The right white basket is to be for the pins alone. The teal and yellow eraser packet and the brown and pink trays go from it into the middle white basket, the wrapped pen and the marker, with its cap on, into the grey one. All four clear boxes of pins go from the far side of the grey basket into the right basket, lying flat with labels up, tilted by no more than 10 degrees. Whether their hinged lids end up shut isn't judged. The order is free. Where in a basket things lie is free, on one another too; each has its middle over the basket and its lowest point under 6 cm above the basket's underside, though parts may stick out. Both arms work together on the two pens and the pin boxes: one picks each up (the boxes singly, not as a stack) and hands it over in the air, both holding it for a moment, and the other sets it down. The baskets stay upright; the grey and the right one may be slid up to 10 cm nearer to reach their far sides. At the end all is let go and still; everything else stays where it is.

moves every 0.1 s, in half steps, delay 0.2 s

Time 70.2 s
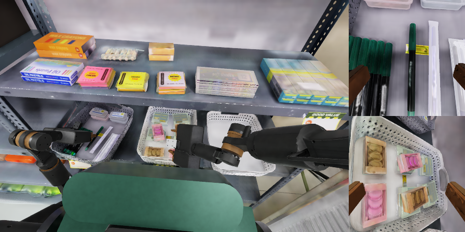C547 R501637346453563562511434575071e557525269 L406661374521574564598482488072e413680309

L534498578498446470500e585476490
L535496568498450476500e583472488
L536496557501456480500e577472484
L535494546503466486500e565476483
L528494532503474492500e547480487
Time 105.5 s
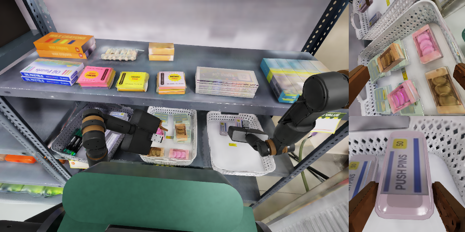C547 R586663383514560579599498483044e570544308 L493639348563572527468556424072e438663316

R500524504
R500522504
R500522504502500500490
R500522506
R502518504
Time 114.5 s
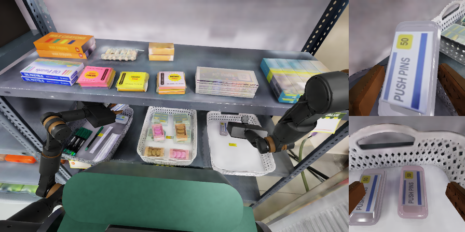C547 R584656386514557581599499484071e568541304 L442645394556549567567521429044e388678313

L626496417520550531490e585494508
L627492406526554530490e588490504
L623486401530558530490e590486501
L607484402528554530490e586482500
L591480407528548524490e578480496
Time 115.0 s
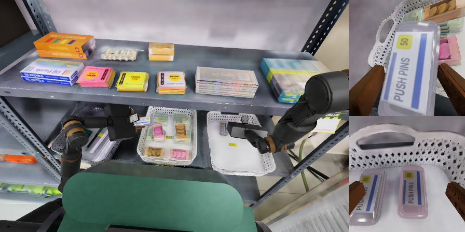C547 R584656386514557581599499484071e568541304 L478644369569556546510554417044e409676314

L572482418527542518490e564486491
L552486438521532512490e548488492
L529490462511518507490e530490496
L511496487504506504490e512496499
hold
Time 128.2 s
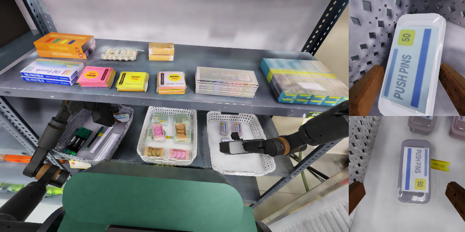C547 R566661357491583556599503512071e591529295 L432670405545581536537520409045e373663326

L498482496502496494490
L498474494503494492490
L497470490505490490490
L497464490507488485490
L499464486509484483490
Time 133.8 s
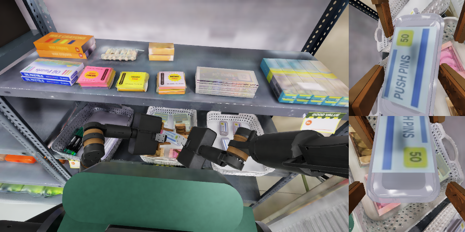C547 R510641348463566565544450575071e554526267 L501638351579553532482568429044e423673313

R496498500500500500460
R500500500500500500468
R500498500500500500479
R500500500500500500486
R500500500500500500486
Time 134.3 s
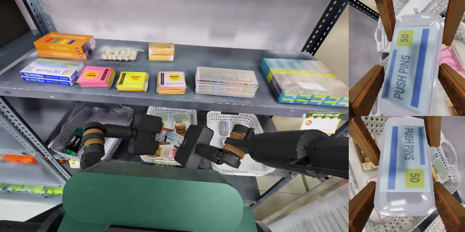C547 R508639348463566565543450575044e555525266 L501638351579553532482568429044e423673313

R500500500500500500486
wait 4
L502500500500500500528
L500500500500500500528
L500500500500502500520
L500500500500502500508
hold
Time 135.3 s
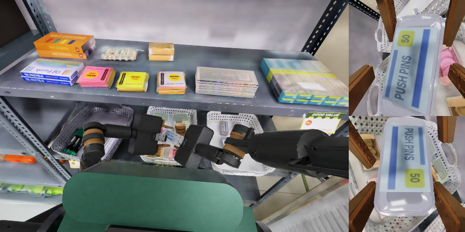C547 R508639348463566565543450575044e555525266 L501637351579553532483568429071e424673313

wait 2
L497492492
L495484486
L493478482
L493476480
L497486488
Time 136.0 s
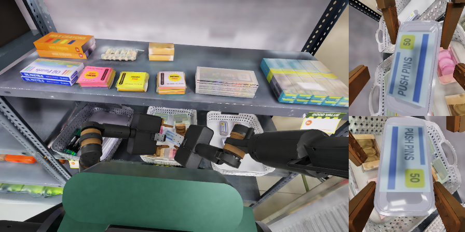C547 R508639348462566565543450575044e555525266 L499634348579553532482569429071e425671314

L500496498
hold
hold
R527502514495512508490e519496519
R600512549484542529490e563492566
R694540576471578546490e615500614
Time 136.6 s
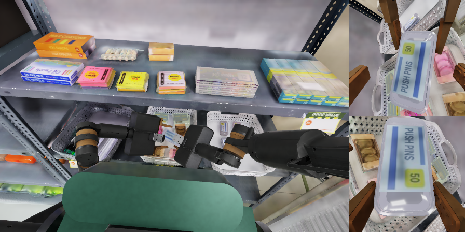C547 R510639349463566566547452574044e561526271 L499633347579553532482569430071e426670315

R774588568464604551490e651520641
R807626524463612541490e659544641
R779634474468600524490e640556610
R677594457479564514490e591546568
R572542473490524505490e536520525
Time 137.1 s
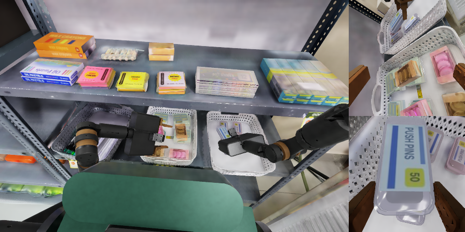C547 R578663360498576565599495509044e588530296 L499633347579553532482569429071e426670315

R512508495
hold
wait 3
R500506500504502500490
R500514500508502499490
R498520498
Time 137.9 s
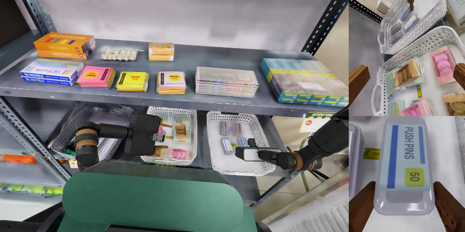C547 R586668357503577564600497499044e596536304 L499633347579553532482569429071e426670315

R500520500502500500490
R500516502
R500514498
R500506500502500500516
R500502500502500500516
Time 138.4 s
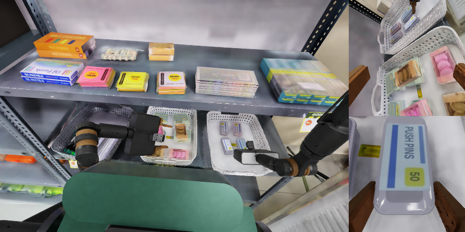C547 R586672357503575566600497498047e594540309 L499633347579553532482569429071e426670315

R500502500500500500510
hold
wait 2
R500488498
R500478496
R500462496504500500500
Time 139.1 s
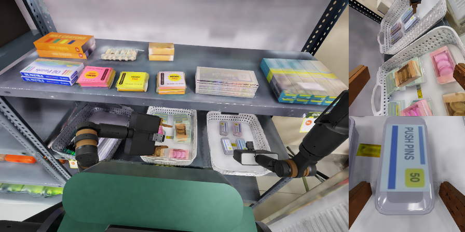C547 R586671356503575566600497498059e594539307 L499633347579553532482569429071e426670315

R500450496506500500500
R500442498506502500500
R500436498508502499500
R500434498510502499512
R500436498510502499512
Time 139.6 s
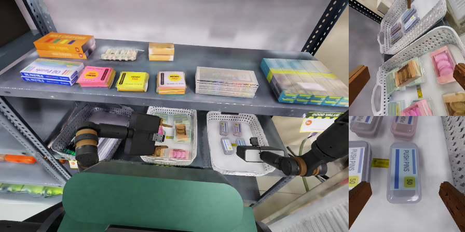C547 R586659355504572569600497497059e594531296 L499633347579553532482569429071e426670315

R498446500508500497505
R498456500506502498500
R500476500
R500494500
hold
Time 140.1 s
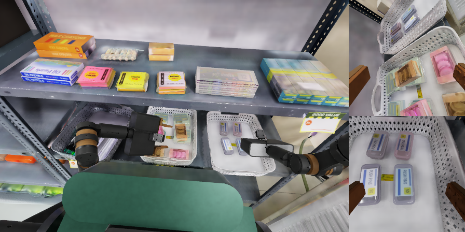C547 R586646355506567574600496494071e593523283 L499633347579553532482569429071e426670315

hold
hold
hold
hold
hold
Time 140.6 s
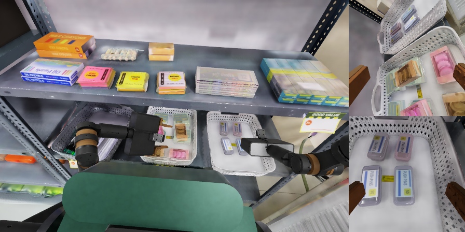C547 R586646355506568573600496494071e592523282 L499633347579553532482569429071e426670315

hold
hold
hold
hold
hold
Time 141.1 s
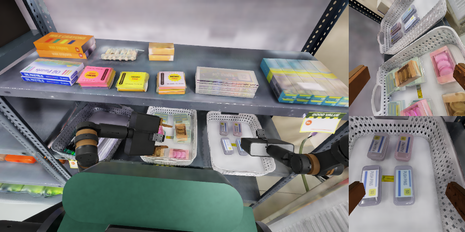C547 R586646355506568573600496495071e592523282 L499633347579553532482569429071e426670315

hold
hold
hold
hold
hold
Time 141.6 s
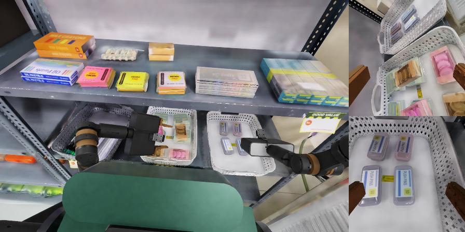C547 R586646355506568573600496495071e592523282 L499633347579553532482569429071e426670315

done
